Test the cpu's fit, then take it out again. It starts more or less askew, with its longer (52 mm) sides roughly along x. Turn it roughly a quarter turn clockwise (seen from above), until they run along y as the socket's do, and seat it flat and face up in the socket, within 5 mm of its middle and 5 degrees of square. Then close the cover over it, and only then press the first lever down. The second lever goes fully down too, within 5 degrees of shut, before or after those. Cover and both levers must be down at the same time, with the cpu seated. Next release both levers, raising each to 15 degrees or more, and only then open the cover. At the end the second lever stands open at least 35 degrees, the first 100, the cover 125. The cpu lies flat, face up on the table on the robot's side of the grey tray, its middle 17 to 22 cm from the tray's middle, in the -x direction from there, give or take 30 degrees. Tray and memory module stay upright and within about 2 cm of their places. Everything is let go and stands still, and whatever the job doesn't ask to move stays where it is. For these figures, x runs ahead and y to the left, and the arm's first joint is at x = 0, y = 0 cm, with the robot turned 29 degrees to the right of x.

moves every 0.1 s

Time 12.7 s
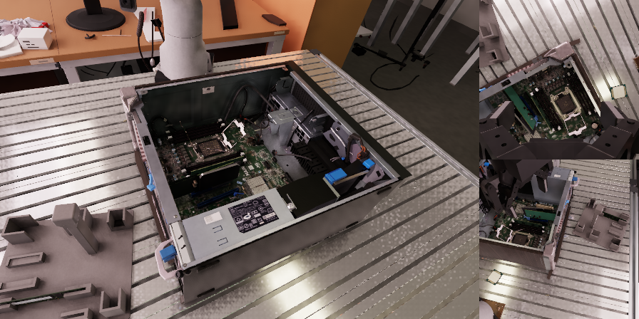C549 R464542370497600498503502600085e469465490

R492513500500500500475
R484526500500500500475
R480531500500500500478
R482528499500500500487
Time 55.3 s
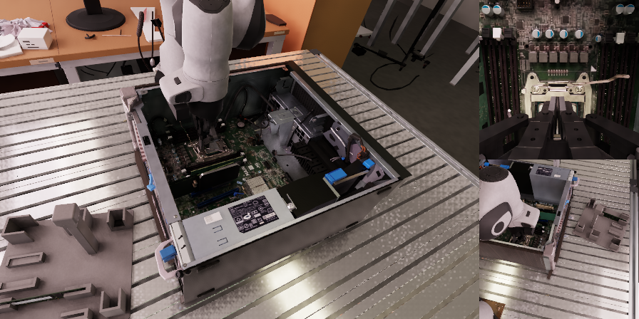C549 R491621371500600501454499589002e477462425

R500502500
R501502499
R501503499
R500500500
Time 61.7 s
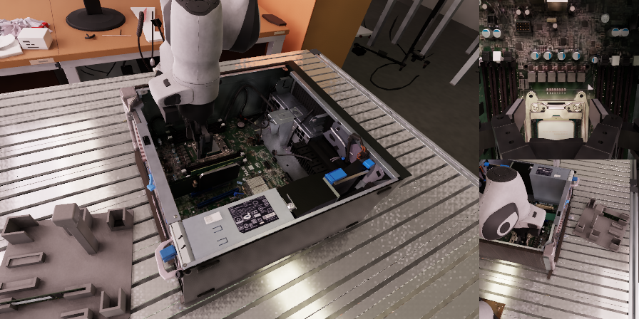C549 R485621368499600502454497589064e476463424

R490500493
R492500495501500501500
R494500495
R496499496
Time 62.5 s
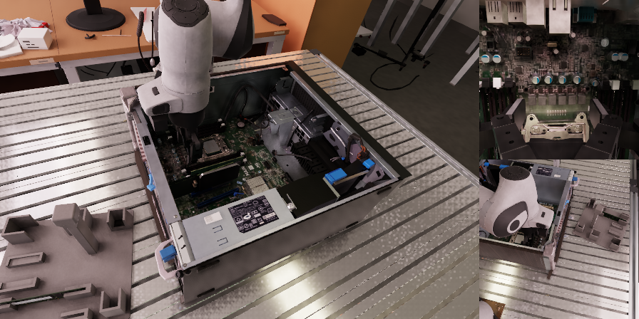C549 R481622366497600506454493589064e476464421

hold
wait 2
R501501499
R502504499499500499500
R502505500
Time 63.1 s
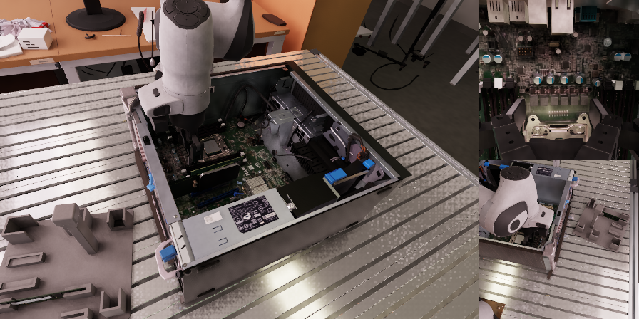C549 R481623365497600506455493589064e477464420

R502505501
R502502501
R503501501
R504501501
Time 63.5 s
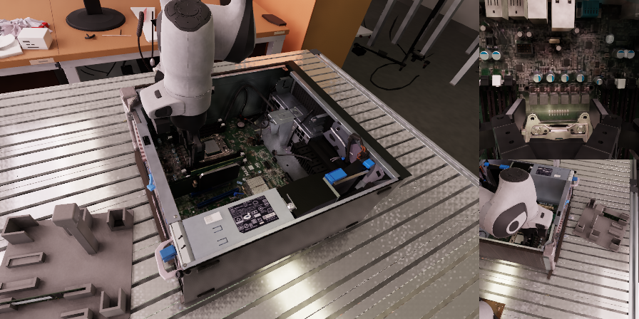C549 R482624366497600506454494589064e477465419

R504501502
R504500502
R505500502
R505497502
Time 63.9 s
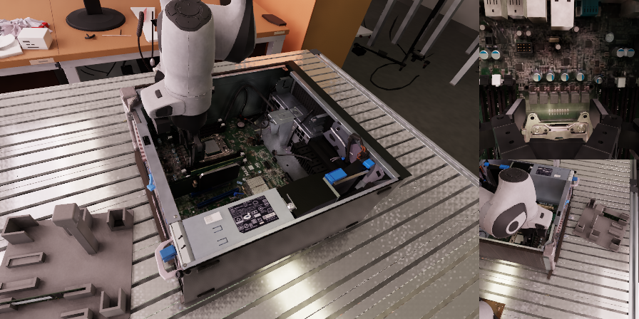C549 R482624366497600505455494589064e477464420

R505495503
R506487503
R507482504
R509480505499499499500
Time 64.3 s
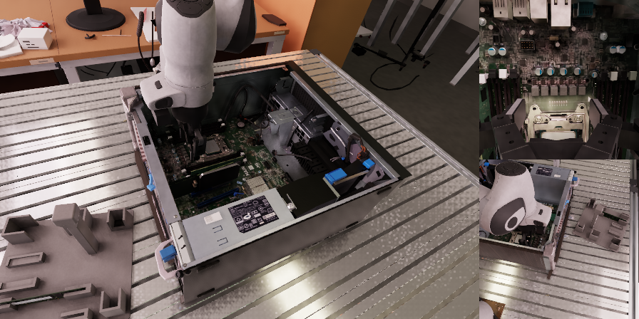C549 R482619366497600505455494589064e475462424

R510482506498499499500
R510486506497499499500
R510487507498500499500
R507488506
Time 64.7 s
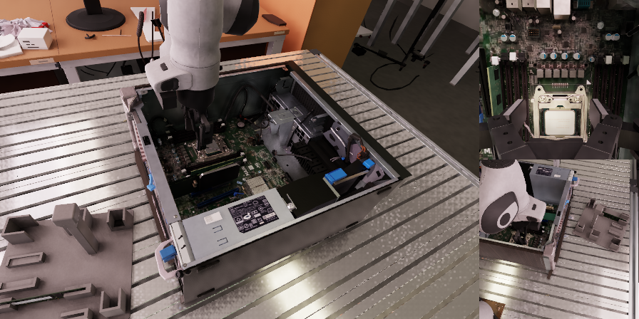C549 R486612367499600501454499589064e471459434

R504488505499500499500
R500484501500500497500
R497480502502500494500
R509485507505499490500
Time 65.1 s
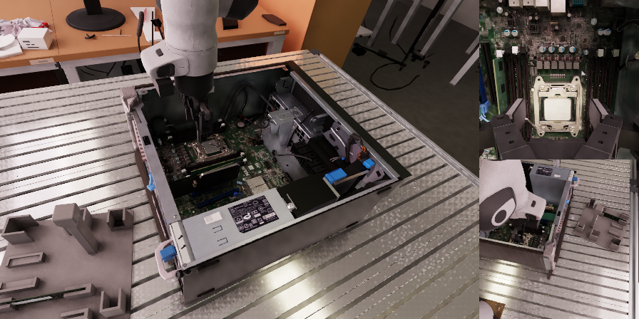C549 R487605369505600503454500589064e467457442

R524493512506499488500
R534508516507500487500
R532514513506500487500
R519512506504500490500
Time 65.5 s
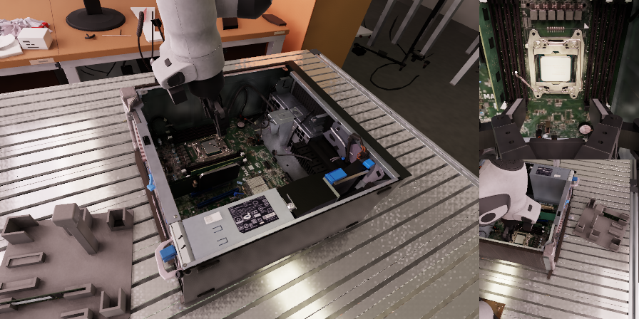C549 R498607375522597512454500589064e469458440

R515513504503500491500
R514515505504500489500
R513519505503500489500
R508512500501500494500
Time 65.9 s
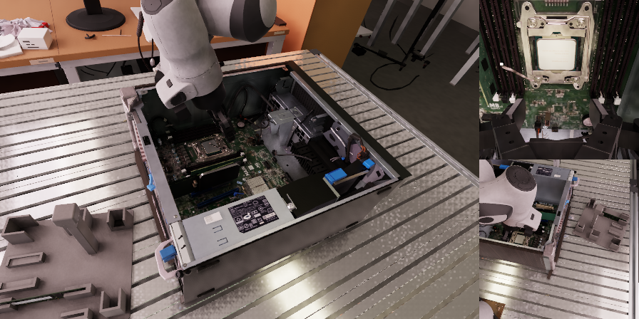C549 R503613378535592517454501589064e475460431

R507508501501500494500
R506508503502499492500
R504511501502500491500
R502509498501500493500
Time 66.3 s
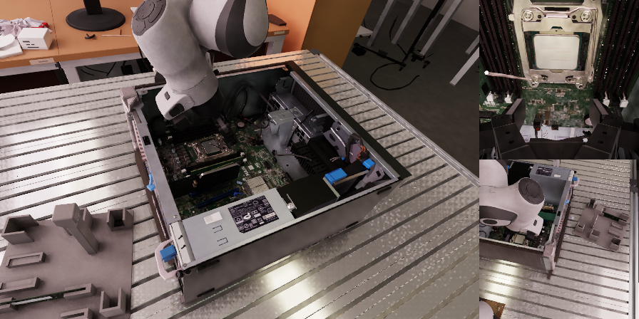C549 R506617379544588520454503589064e479462426

R503505499500500495500
R502506501501500497500
R501507501
R501508499501500498500
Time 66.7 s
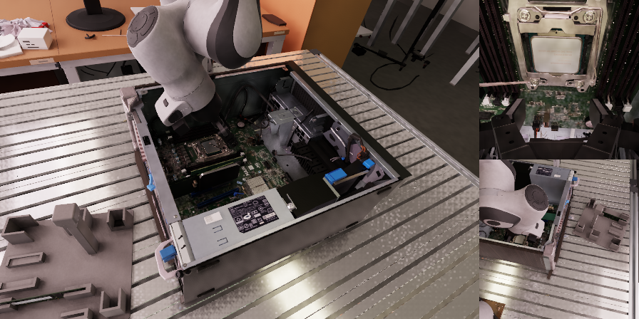C549 R506619379547586521454504589064e480464423

R502506499
R501503499
hold
hold
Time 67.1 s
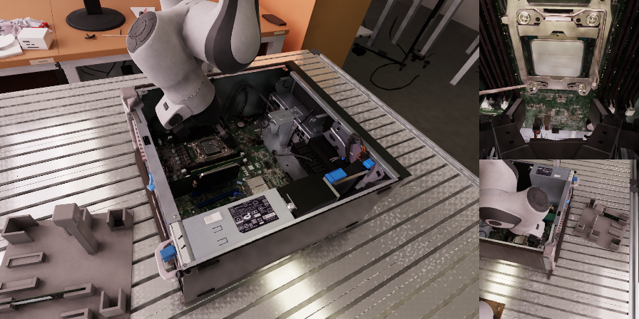C549 R506620379548585522454504589064e481465421

hold
hold
R500503500
R500505500
R499506500
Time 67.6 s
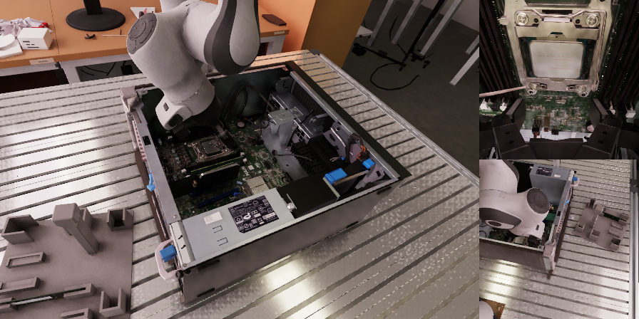C549 R506621379548585521454504589064e482465421

R499505499
R499503498
R499503499
R498503499
